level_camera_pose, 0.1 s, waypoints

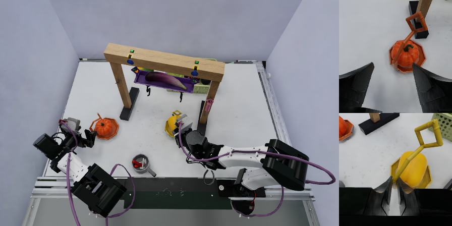R 34 841 400, -56 30 77, 81 1 58, 11. L -364 841 405, 28 26 92, 96 1 -29, 80. Camera 944, 1 86 51, 100 -1 0
R508710350444530577581501558011 L409710351528526592596501471080

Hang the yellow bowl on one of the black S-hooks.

R509706356446525581584503555000 L409710351527526593596501471080
